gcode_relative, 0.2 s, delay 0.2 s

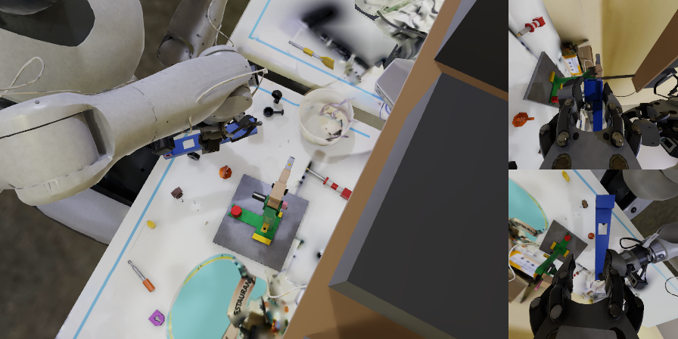R 260 7 281, -19 -16 -97, -66 75 1, 51. L 317 105 200, 95 -33 2, -5 -7 100, 33. Camera 508 -254 1199, -13 26 -96, 90 44 0

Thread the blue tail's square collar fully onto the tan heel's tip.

T1 G91 G1 X5.4 Y6.1 Z-0.4 A0.2 B0.0 C1.5 S50.5
T2 G91 G1 X13.2 Y8.2 Z0.0 A-0.5 B0.6 C1.3 S0.0
